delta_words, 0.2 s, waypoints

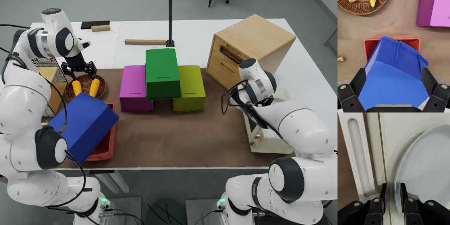R 496 856 603, 47 88 -7, 87 -48 -10, 23. L -421 725 692, 0 100 -2, 100 1 5, 87. Camera 1078, 0 83 56, 100 0 0

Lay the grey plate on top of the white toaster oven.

R up 5 away 15 tipaway 1 ccw 1 tipright 1 close 1 L open 1
